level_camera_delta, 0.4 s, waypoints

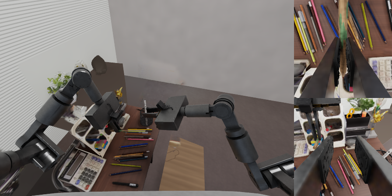R 4 482 453, -79 46 40, 45 0 89, 27. L -148 579 430, 34 93 -13, -32 -2 -95, 6. Base. Camera 746, 0 65 76, 100 0 0

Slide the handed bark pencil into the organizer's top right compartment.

R398486461500499501501 L438441527499513489495 B500500500
